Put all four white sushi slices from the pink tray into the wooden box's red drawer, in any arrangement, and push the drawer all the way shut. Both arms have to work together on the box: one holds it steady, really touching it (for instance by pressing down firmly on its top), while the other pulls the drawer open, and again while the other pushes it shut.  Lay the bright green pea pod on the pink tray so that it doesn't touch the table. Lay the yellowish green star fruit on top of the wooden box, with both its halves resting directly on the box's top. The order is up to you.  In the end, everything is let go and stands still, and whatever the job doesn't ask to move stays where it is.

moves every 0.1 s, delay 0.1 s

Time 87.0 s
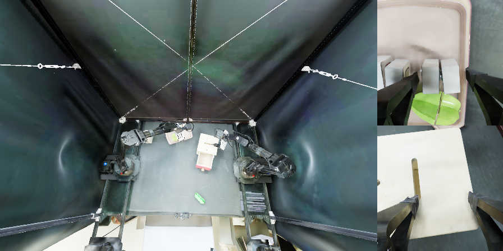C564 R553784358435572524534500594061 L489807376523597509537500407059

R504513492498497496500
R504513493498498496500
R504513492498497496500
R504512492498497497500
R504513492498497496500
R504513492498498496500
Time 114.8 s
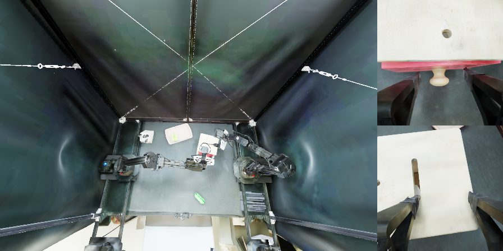C564 R553784358435572524534500594061 L541800332530577556595478478054

R505513492498497496500 L501506516503499501500
R505513493498498496500 L501507516
R504513492498497496500 L500506514
R504513492498497496500 L499507511
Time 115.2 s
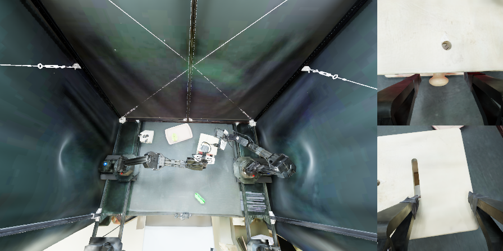C564 R553784358435572524534500594061 L541800334530576557595478478054

R505512492498497496500 L498507511
R505513492498497496500 L499506511
R505513492498497496500 L498506511
R504512493498497496500 L498506511
R504513491498497496500 L498506511
R504513492498497496500 L498506511
R505513492498497496500 L498504511
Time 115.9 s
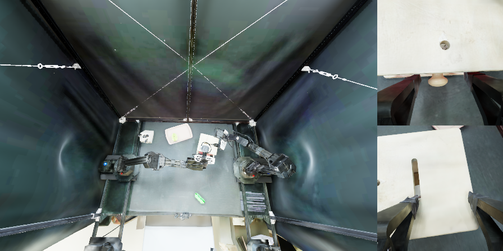C564 R553784358435572524534500594061 L542801334531576557595479477054

R505514491498497496500 L498503509
R505513492498497496500 L498502509
R504513492498497496500 L498501510
R504513492498497496500 L498502509
R504513492498497496500 L498501510
R505513493498498496500 L498501509
R505513493498498496500 L497502509
R504513492498497496500 L498501509
R505503492498497496500 L495495496501499500506
R505492493498497496500 L491487483501499500506
